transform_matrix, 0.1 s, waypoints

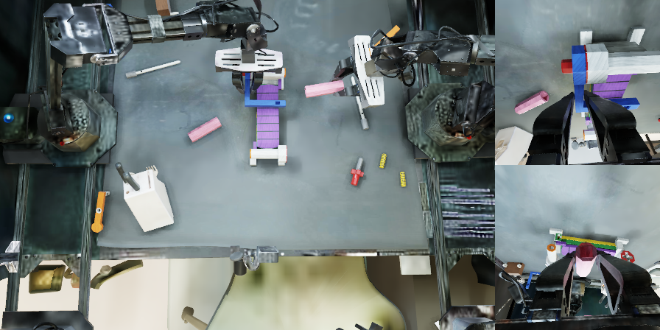R 56 -172 138, 1 44 -90, -98 -16 -8, 24. L 77 32 72, -25 1 -97, -3 -100 0, 11. Camera -291 28 1039, 18 1 -98, -1 -100 -1
right matrix: 0.176 -0.984 0.007 0.056 -0.886 -0.155 0.436 -0.172 -0.428 -0.083 -0.900 0.138; gripper: 0.024
left matrix: 0.967 -0.029 -0.252 0.077 -0.027 -1.000 0.009 0.032 -0.252 -0.002 -0.968 0.072; gripper: 0.011

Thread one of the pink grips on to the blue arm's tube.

right matrix: 0.022 -1.000 0.017 0.056 -0.873 -0.011 0.488 -0.162 -0.487 -0.026 -0.873 0.108; gripper: 0.000
left matrix: 0.967 -0.031 -0.252 0.077 -0.030 -1.000 0.005 0.032 -0.252 0.003 -0.968 0.071; gripper: 0.000
